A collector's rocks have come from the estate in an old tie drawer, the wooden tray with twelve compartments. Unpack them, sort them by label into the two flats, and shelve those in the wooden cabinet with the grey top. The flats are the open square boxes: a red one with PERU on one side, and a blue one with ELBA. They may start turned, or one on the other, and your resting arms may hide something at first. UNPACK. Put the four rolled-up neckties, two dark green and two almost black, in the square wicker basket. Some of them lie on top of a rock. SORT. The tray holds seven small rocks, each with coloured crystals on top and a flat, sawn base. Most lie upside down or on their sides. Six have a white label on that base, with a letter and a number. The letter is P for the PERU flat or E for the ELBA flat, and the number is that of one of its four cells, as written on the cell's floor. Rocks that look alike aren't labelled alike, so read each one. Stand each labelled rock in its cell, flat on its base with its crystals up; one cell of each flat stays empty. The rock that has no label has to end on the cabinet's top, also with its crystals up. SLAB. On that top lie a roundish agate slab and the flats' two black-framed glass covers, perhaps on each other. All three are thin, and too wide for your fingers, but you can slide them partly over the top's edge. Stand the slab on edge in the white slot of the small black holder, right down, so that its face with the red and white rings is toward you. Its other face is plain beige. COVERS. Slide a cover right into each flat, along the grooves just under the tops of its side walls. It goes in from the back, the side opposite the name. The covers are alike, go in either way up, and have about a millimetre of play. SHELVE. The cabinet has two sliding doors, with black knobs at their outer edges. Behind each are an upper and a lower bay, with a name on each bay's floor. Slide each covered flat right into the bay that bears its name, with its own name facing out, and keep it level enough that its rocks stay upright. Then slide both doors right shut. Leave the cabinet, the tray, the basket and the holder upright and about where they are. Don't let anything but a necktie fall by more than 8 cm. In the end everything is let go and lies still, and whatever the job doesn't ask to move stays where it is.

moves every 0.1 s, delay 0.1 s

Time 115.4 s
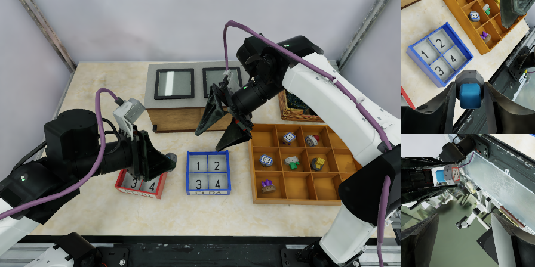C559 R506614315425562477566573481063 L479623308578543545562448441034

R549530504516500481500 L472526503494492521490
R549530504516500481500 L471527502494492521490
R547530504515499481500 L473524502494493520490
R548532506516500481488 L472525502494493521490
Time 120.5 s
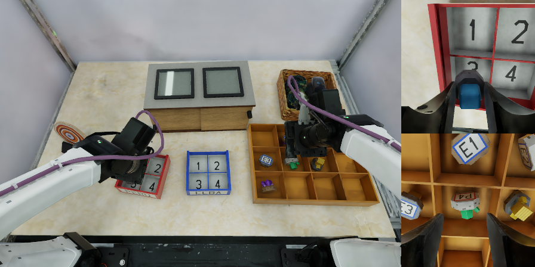C559 R571659326498591541600501503052 L443667312489591539596519481034

R500530505 L498521503
R500526504500499501500 L498516502
R500520504 L497511501
R500515503 L496509500
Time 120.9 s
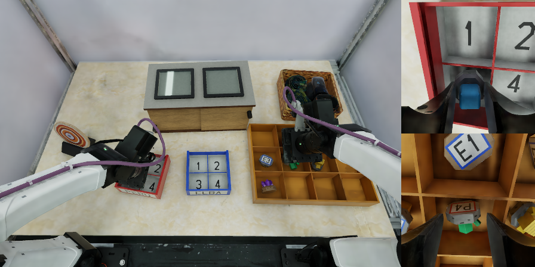C559 R571667326498592540600500503052 L443672312490591541596519481034

R499511502 L496506500
R499508501 L496506500
R499507501 L496506498
R500507500 L496506498
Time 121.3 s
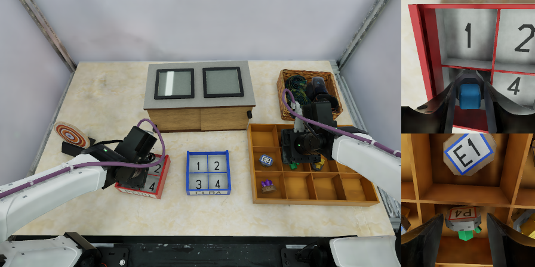C559 R571668327498591542600501504052 L443672313491591541596519481034

R500507499 L497506498497500501514
R500507499 L498504498498500501507
R500506498 L500502499498500500505
R500505498
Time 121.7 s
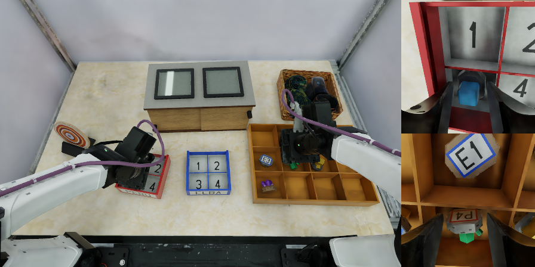C559 R570669327496591541600502504052 L442673313489591540596520481040

R501503498
R502502498
R502501498
R502501498498501499480 L501499499
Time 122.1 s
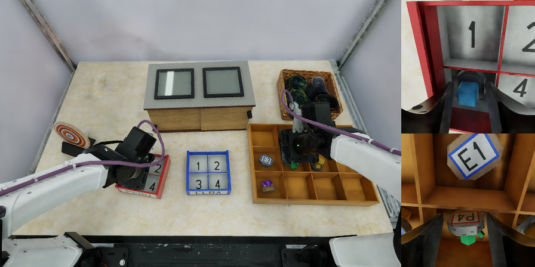C559 R570669327496591541600503505052 L442674312489591539596519481040

R502501498498501499480 L500499499
R502501498498501499485 L500494497499500501500
R501500497498501499490 L499489496498500501500
R502496495497501499490 L501475496
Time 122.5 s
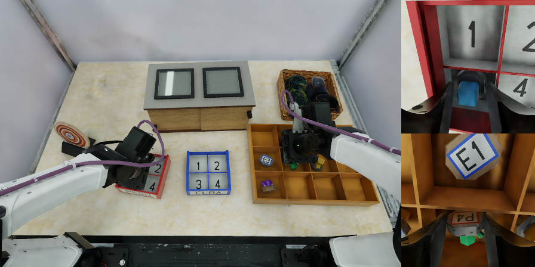C559 R570670327496591541600503504042 L442674312489592538596520481040

R500500500500500500490 L500500500
L500500500500500500500
L499506498
L498504497
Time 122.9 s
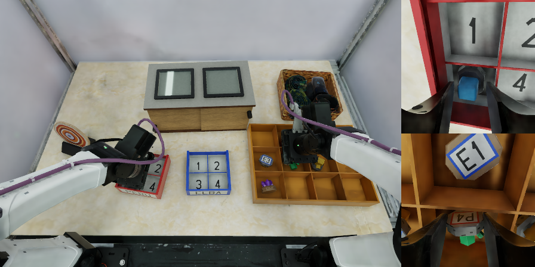C559 R570670327496591541600503504042 L442672312489592537596519480040

L498502498
L498502498
R500480496498500499490 L502478500502500500500
R500460492496501499490 L505453502504499499500
R489448493496504502490 L514437502508496494513
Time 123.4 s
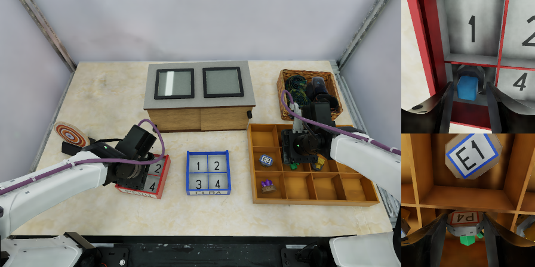C559 R571669325497593537600502504042 L442670311488593535596520480040

R477439501500506505490 L522429505512493489514
R463447500499509509490 L524447496511491486510
R454460493495511512490 L521467490508489486500
R458471489494511512490 L518481490506489487500
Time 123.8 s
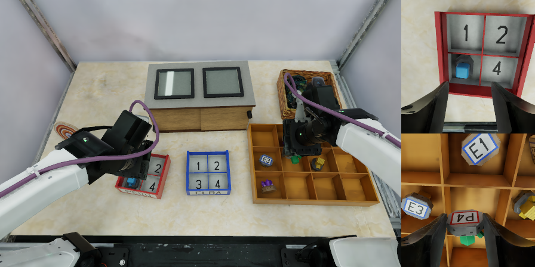C559 R564655326495593536600505499042 L449653313498588547599509486053

R457475489493513513490 L519483493507489486500
R454476490492513514490 L520483495509489485500
R449474491492514516490 L522482495510489484500
R445473492492514517490 L523482496510489484500
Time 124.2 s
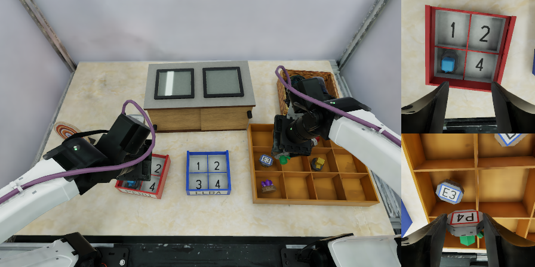C559 R554650324491595530598513488042 L454648311505585553600497494053

R444474490492515517490 L522484498510488484500
R445474490491515517490 L520485500511487485500
R444475490491515518490 L519485501512486485500
R444475490490516518490 L519483502513486484500
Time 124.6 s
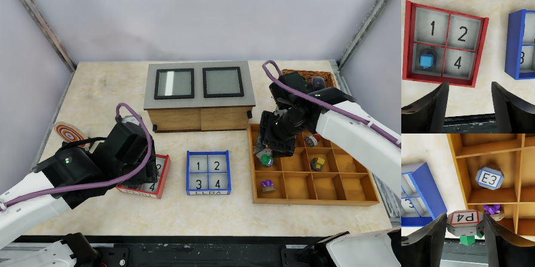C559 R540646322483595524594523475042 L461645308513580559599483501053

R444475490491516518490 L519482504513486484500
R443476490490515518490 L519481504513486484500
R442476490490515518490 L519481505513485483500
R444476490491515518490 L518481504513486484500
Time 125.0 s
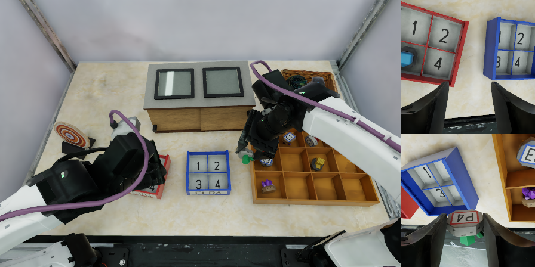C559 R527643320474595519587532461042 L468641307519572567595469506053

R443476490491515518490 L518480505514485483500
R441476491491515519490 L518479505514485483500
R441475495492515519490 L517479506514485483500
R441476497493514519490 L516479506513485483500
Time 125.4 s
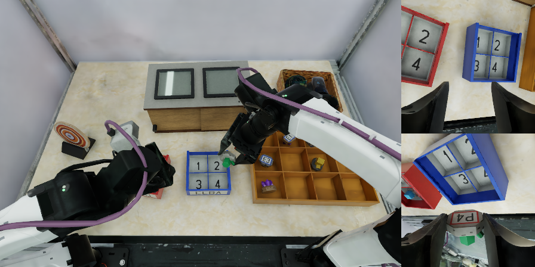C559 R512641316466593514576536446042 L475636306522562575588455511053

R446476498494513518490 L514480506512486484500
R450476499495512517490 L512481506511487485500
R455476500496510516490 L509483506510488487500
R460476500497508515490 L506486506509489489500
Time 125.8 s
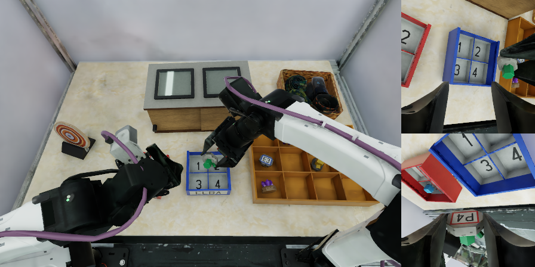C559 R503641315460591512567538437042 L479633306524555580582445514053

R465477500498507514490 L505488505508490491500
R469477500499505513490 L503491505507491493500
R471478499499504512490 L503492504507492494500
R473479498499503511490 L502492504506493494500
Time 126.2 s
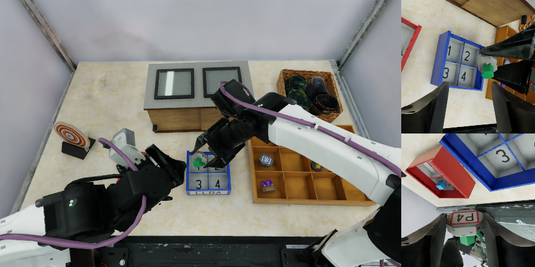C559 R498640316456589513561540431042 L481631307523550584578439516053

R474481497499502511490 L502493504506494495500
R474481497499502510490 L502493504506494495500
R476481498499501510490 L502494503505495496500
R480482497499501509490 L501495503505495497500
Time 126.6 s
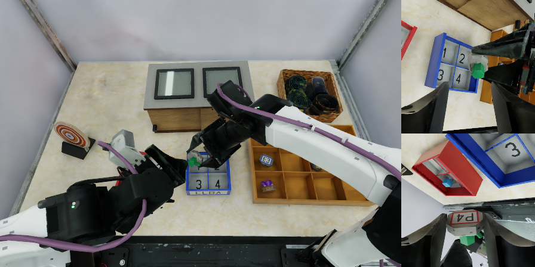C559 R495639316454588514557541429042 L482630307522547585575436516053

R482482498500500508490 L499496503504496497500
R484481498501499508490 L499496503504496498500
R484481497501499508490 L499496502504496498500
R485481497501498508490 L498496502503496498500
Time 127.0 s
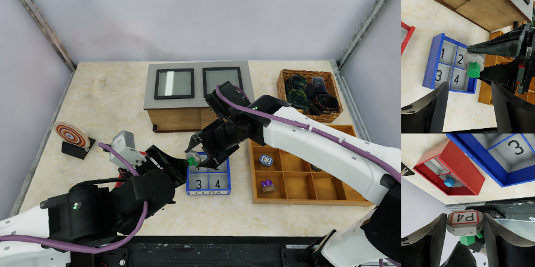C559 R494639316453587513556541428042 L482629307522546586575435516053

R486482498501499507490 L498497502503497498500
R490485499501499505490 L498498502
R495489501501500504490
R499494500 L500498500
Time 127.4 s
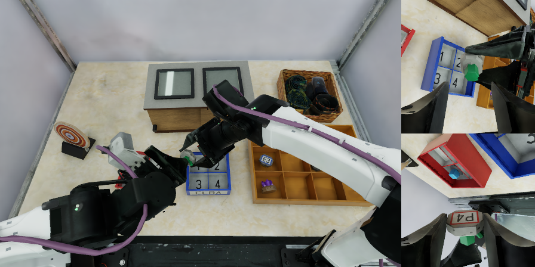C559 R490636315448584513554544429042 L482629308520544588573434516053

R501497500
R502498500
R502499500
R502499500
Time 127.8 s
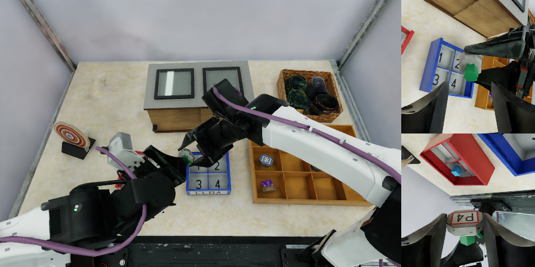C559 R490635315447584513554545429042 L482628308520543588573433516053

R502499500
R502499500
R502500500
hold
R501502500
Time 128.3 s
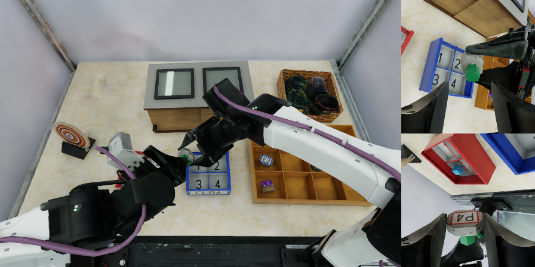C559 R490634315447584513554545429042 L482628308520543588573433516053

R501503499
R501502499
R501502499 L506504507501502502500
R501502500 L512508514503503504500
R502502500 L516514521504503505500
R501502500 L518516524504503505500
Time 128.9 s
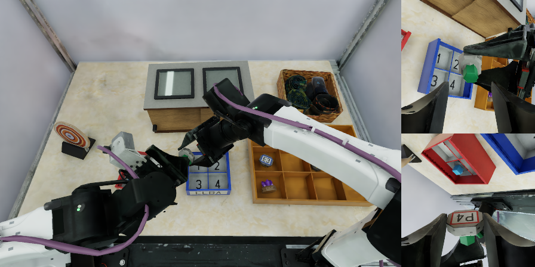C559 R490634315447584513554545429042 L484630310520541589574434514053

R501502499 L513514521502503504500
R501502499 L510511516501503503500
R501502499 L506501510
R501502500 L504500506
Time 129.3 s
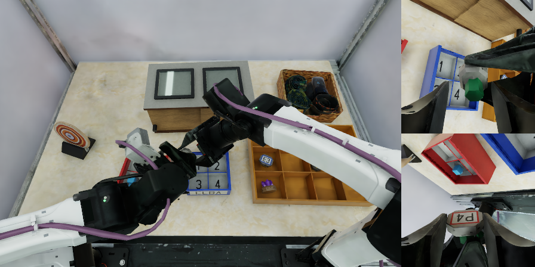C559 R490634315447584513554545429042 L487635315519541589577437512053

R501502499 L503501504
R501502500 L501502503
R501502500 L501502503
R501502500 L500503503
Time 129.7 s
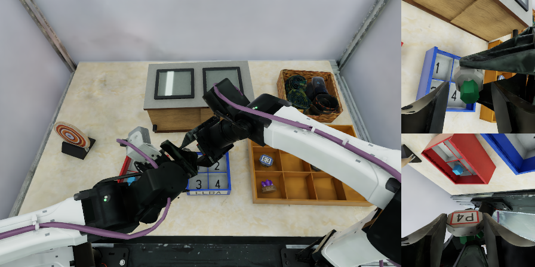C559 R490634315447584513554545429042 L487634315520540589577437511053

R501502499 L500503502
R501502499 L501502501
L501501500500501501470
L500500500500500501470
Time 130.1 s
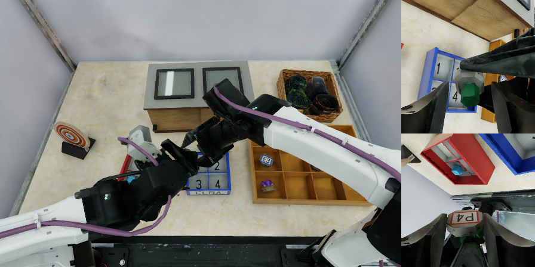C559 R490635315447584513554545429042 L487635315520541589578438511045

L500500500500500500479
L500500500500500500490
L500499500500500500490
L500499500500500500490
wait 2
R500500500500500499514
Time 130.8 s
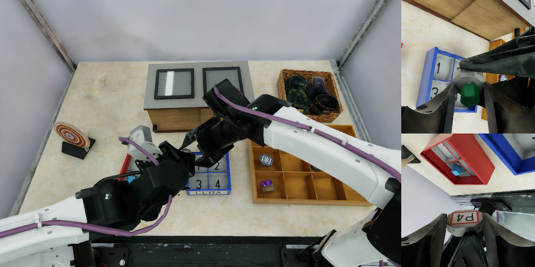C559 R490635315447584513554545429042 L487635315521541589578438511034

R500500500500500499510
R500500500500500499509
hold
hold
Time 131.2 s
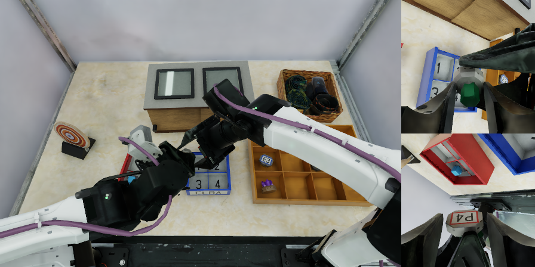C559 R490635315448584513554545429052 L487635315521541589578438511034

hold
L499500500
R499498502 L498501500500499501490
R501502506 L496498496499500501490
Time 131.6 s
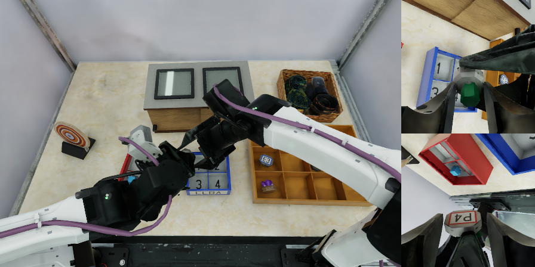C559 R491635314448585513554544428052 L487635315520542589578439511034

R503505510 L495496492
R513511514502498497500 L489496489496503502490
R523517519504497494500 L485495488494506502490
R535520518505496488500 L481501490490510504490
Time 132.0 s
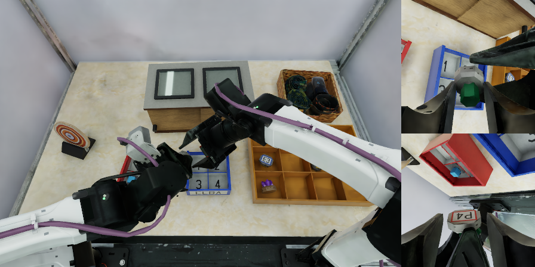C559 R493636317449585514555545429052 L484636313521545587580441511034

R543522513506494483500 L479510493488513507490
R538520505504494484500 L484515494488513508490
R541519503505493482500 L487520491487516510490
R545517503506492481500 L488522489486518510490
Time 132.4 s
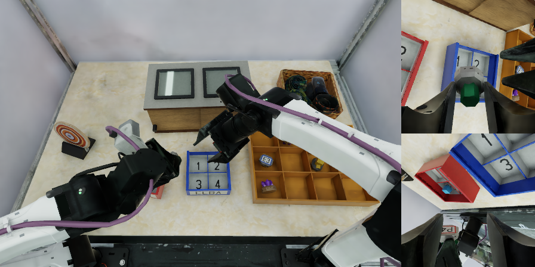C559 R503640320459590517563540433052 L478638313524555580584447511034

R541514503506493483500 L489519490488516509490
R546513503506493481500 L487518490488517508490
R549512502507493480500 L487519489487518508490
R545511501506494482500 L489516491488516507490
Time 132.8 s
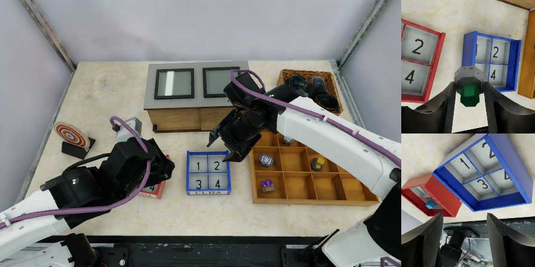C559 R513643322473594520572534439052 L472644312527567569590457507034

R549513501506494481500 L488517491487517508490
R551515500506494480500 L489518490486519508490
R546515499505494481500 L491513493489516506490
R549514500505494480500 L491509494489517506490
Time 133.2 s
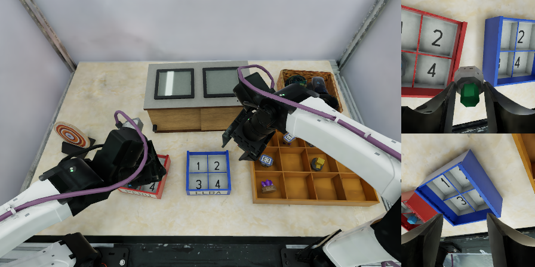C559 R525645323486596525579526445052 L465652310526579555594467502034

R549513502506493480500 L492506495490518505490
R546512502505494481500 L493504498491516504490
R545511502505495482500 L493505498492515504490
R539509503505495484500 L495503497493514503490
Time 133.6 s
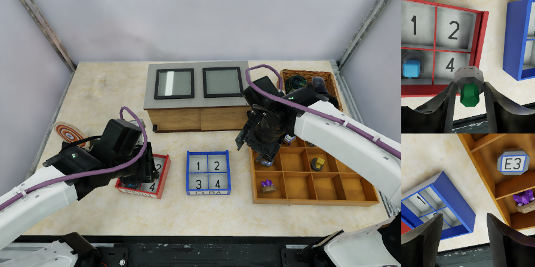C559 R535647323499596529585516450052 L460656309526587543596474494034

R535509502504496485500 L496501498493512502490
R530508503505496487500 L497500499495511502490
R525507504505497489500 L499498500496509501490
R521506504504498492500 L501497500497507500490
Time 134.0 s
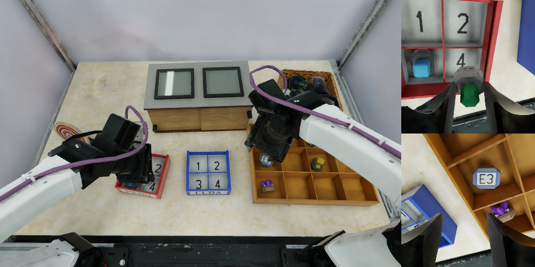C559 R542649323509595531588508453052 L457659308525591534597478487034

R518505505504498493500 L501496501498506499490
R517504505504499493500 L502495502498505499490
R517505504503499493500 L501496501498505499490
R518505503503499493500 L501496502497505499490
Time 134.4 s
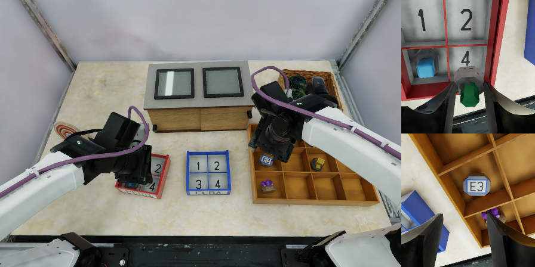C559 R545650323512593533589505455052 L456660308524592530597480483034

R518505503503499493500 L501496501498504499490
R515505502503499494500 L503495502499503499490
R511504503503499496500 L504494501500503498490
R509503503502500497500 L505493502500502498490
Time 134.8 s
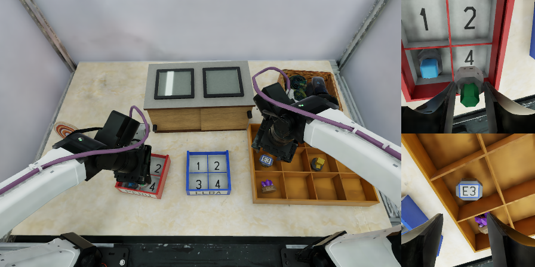C559 R548650323515593535590502456052 L455661308524593528596481482034

R508503502502500497500 L505493502500502498490
R508503502502501497500 L505493502
R507503502502500497500 L505493502
R507503502 L505493502
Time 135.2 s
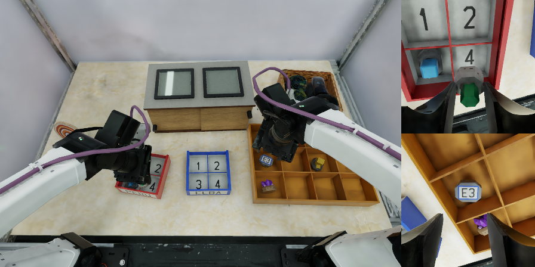C559 R549651324516592535590502456052 L455660308524593528596481481034

R505501502 L504496501
R502500501 L502498499
hold
hold
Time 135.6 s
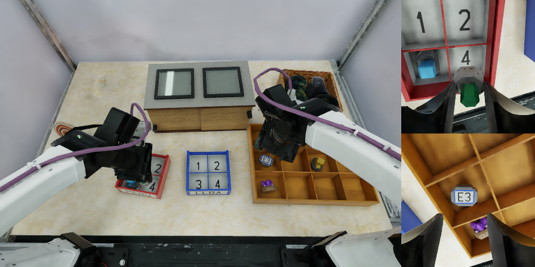C559 R550651324517591537590501456052 L456659309526593527596479480034

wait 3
R498506501500501501500 L503508501499502500490
R497510503 L505516501499504500490
R497520504500501502500 L507528501498506500490
R496527506 L509536502498507499490
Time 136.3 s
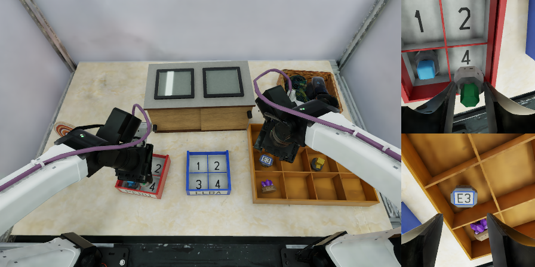C559 R550652324517591537590501456052 L456661309526593525596479479034

R497530504 L507537499498506500490
R497530504 L505534497499505500490
R497525504 L504524497501503499490
R497521505 L503518496501502499490
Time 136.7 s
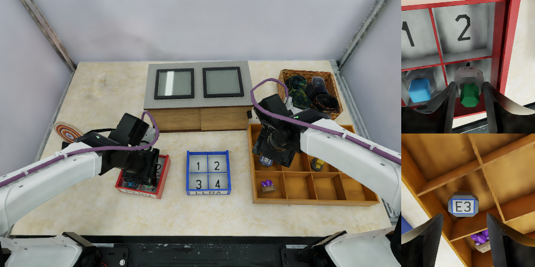C559 R550661324517591537590501456052 L458671309526594522595479476034

R497519504499501502500 L502513496
R498518503 L501511495
R499517501497501501500 L500509494
R499515500497501501500 L499509493
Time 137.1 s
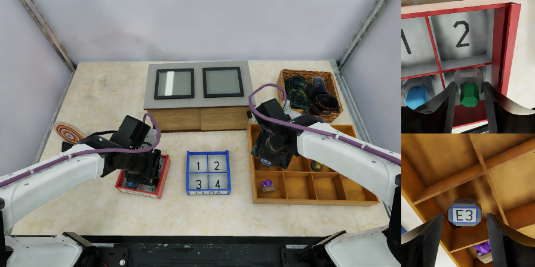C559 R550664325517591538590502456052 L458671310527594523595479475034

R498512500497501501500 L499509492
R498510499497501501500 L499509492
R499508499497501501500 L499507493499501501514
R499508499497501501500 L500504497499501500506
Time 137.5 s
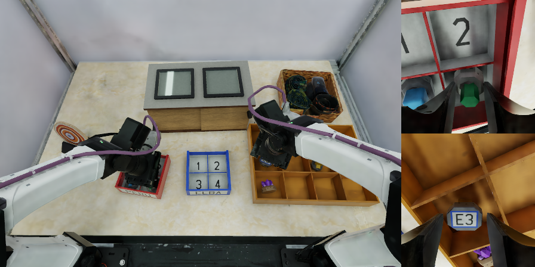C559 R550665325517591538590502456052 L458673308527594521594479475035

R499508499497501501500
R499508498497501501500
R499507498
R498503499
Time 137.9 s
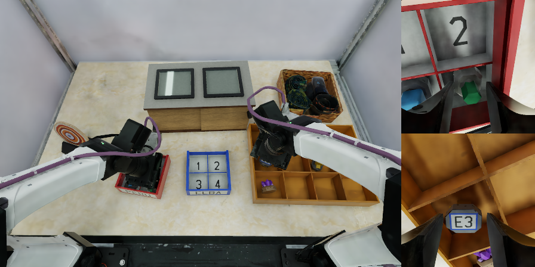C559 R550666325518592536590500455052 L459673308527594521594478474040

R498501499
R498500500500500501480 L498500499
R499500500500500501480 L498500498
R499500500500500501485 L497496496498500501500
